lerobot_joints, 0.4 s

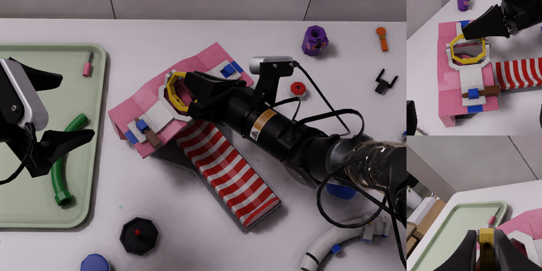R joints 33 116 -51 -18 -47 47, 398 23 160, 65 73 -21, 48 -61 -63, 11. L joints 8 71 -48 -61 59 95, 287 178 277, 45 -70 -56, -85 -53 -1, 87. Camera -28 -8 864, 43 2 -90, 2 -100 -1
{"right_j1.pos": 33.1, "right_j2.pos": 116.0, "right_j3.pos": -51.4, "right_j4.pos": -18.3, "right_j5.pos": -47.1, "right_j6.pos": 46.9, "right_grip.pos": 11, "left_j1.pos": 8.5, "left_j2.pos": 70.7, "left_j3.pos": -47.7, "left_j4.pos": -61.0, "left_j5.pos": 59.3, "left_j6.pos": 94.5, "left_grip.pos": 87}

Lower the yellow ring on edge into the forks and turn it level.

{"right_j1.pos": 29.6, "right_j2.pos": 119.0, "right_j3.pos": -51.6, "right_j4.pos": -25.6, "right_j5.pos": -53.7, "right_j6.pos": 64.4, "right_grip.pos": 0, "left_j1.pos": 8.5, "left_j2.pos": 70.7, "left_j3.pos": -47.7, "left_j4.pos": -61.0, "left_j5.pos": 59.3, "left_j6.pos": 94.5, "left_grip.pos": 87}
